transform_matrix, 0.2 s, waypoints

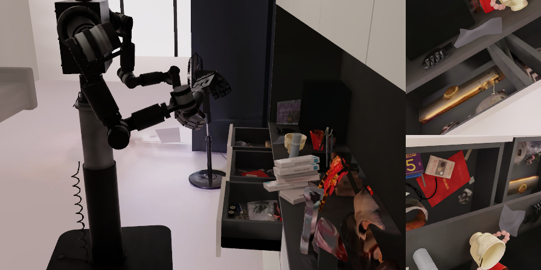R 503 -88 304, 41 8 -91, -78 -49 -39, 114, tips -111 -40 144, -161 -173 131, -136 -195 131, -109 -214 123. L 483 415 120, 91 29 -30, 29 -96 -4, 114, tips -112 41 144, -161 174 130, -136 196 130, -109 215 121. Base. Camera 296 -1840 821, 9 93 -34, 100 -10 0
right matrix: 0.477 -0.780 0.405 0.503 -0.868 -0.490 0.079 -0.088 0.137 -0.390 -0.911 0.304; gripper: 0.114; thumb: -0.111 -0.040 0.144; index: -0.161 -0.173 0.131; middle: -0.136 -0.195 0.131; ring: -0.109 -0.214 0.123
left matrix: 0.299 0.288 0.910 0.483 0.050 -0.957 0.286 0.415 0.953 -0.040 -0.300 0.120; gripper: 0.114; thumb: -0.112 0.041 0.144; index: -0.161 0.174 0.130; middle: -0.136 0.196 0.130; ring: -0.109 0.215 0.121
base: 0.000 0.000 0.000

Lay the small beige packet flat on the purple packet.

right matrix: 0.478 -0.780 0.405 0.503 -0.868 -0.490 0.080 -0.088 0.136 -0.389 -0.911 0.304; thumb: -0.112 -0.040 0.144
left matrix: 0.299 0.287 0.910 0.483 0.050 -0.957 0.286 0.414 0.953 -0.040 -0.300 0.120; middle: -0.135 0.196 0.130; ring: -0.109 0.215 0.122
base: 0.009 -0.002 0.011
